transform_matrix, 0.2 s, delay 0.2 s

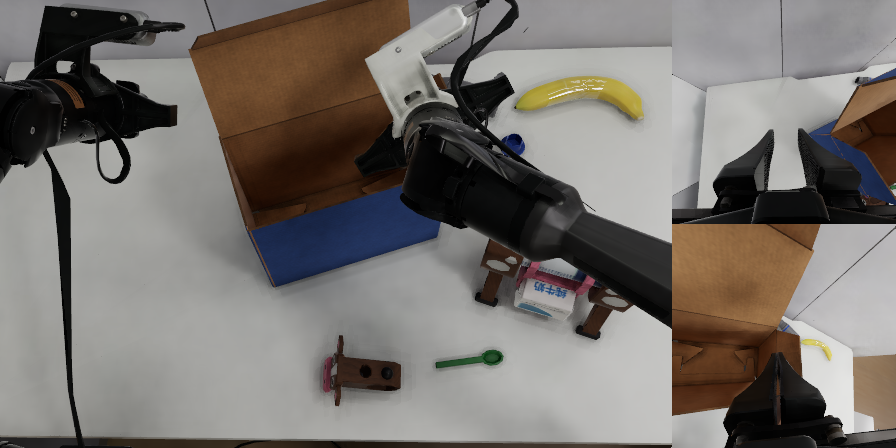R 377 -82 259, 70 -2 -71, 34 -87 36, 0. L 378 242 281, 59 -7 -80, -12 -99 0, 31. Camera -11 -21 851, 40 5 -92, 1 -100 -5
right matrix: 0.624 0.338 0.705 0.377 0.490 -0.871 -0.016 -0.082 0.608 0.356 -0.709 0.259; gripper: 0.000
left matrix: 0.795 -0.118 0.595 0.378 -0.097 -0.993 -0.068 0.242 0.598 -0.004 -0.801 0.281; gripper: 0.031

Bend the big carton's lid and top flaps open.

right matrix: 0.621 0.339 0.707 0.382 0.492 -0.871 -0.014 -0.076 0.611 0.356 -0.707 0.253
left matrix: 0.820 0.003 0.573 0.347 -0.010 -1.000 0.020 0.196 0.573 -0.022 -0.819 0.298; gripper: 0.030
